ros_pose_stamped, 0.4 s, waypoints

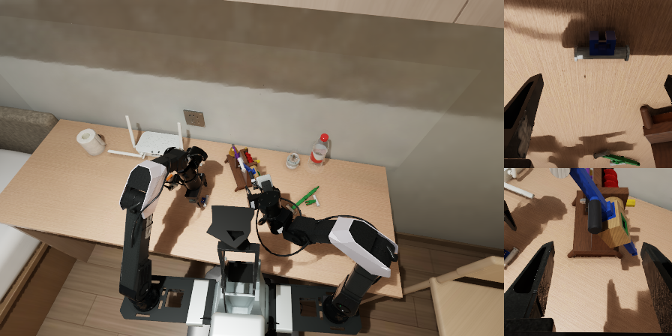R 315 -34 215, 86 36 -36, 38 -92 0, 65. L 350 182 58, -2 -20 -98, 99 -11 0, 93. Camera -130 -29 989, 56 2 -83, 5 -100 2
right_pose: {position: {x: 0.3152, y: -0.0340, z: 0.2152}, orientation: {x: -0.807, y: -0.161, z: -0.557, w: 0.109}}
right_gripper: {position: 0.0648}
left_pose: {position: {x: 0.3496, y: 0.1821, z: 0.0583}, orientation: {x: 0.741, y: 0.664, z: -0.076, w: 0.068}}
left_gripper: {position: 0.0931}

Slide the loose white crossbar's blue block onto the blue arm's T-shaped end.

right_pose: {position: {x: 0.3533, y: -0.0169, z: 0.2007}, orientation: {x: -0.806, y: -0.161, z: -0.561, w: 0.100}}
right_gripper: {position: 0.0294}
left_pose: {position: {x: 0.3475, y: 0.1722, z: 0.0169}, orientation: {x: 0.740, y: 0.665, z: -0.074, w: 0.065}}
left_gripper: {position: 0.0729}
